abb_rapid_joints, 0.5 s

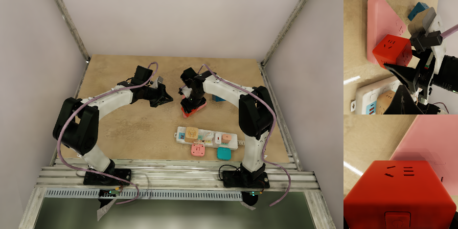R joints 36 114 89 -56 -1 -1, 333 -66 69, 9 10 -99, 59 -81 -2, 60. L joints -26 93 62 -17 39 -50, 328 35 154, 20 -79 -58, 7 -58 81, 0. Camera -157 41 838, 51 -1 -86, 1 -100 2
T_ROB_R: MoveAbsJ [35.6,114.4,88.8,-56.4,-1.5,-1.2], vmax, fine, tool0;
T_ROB_R: g_MoveTo 60.0;
T_ROB_L: MoveAbsJ [-26.0,93.4,61.8,-16.9,38.6,-50.2], vmax, fine, tool0;
T_ROB_L: g_MoveTo 0.0;

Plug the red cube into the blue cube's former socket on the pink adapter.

T_ROB_R: MoveAbsJ [35.4,115.6,86.9,-53.4,-1.6,-1.4], vmax, fine, tool0;
T_ROB_R: g_MoveTo 19.5;
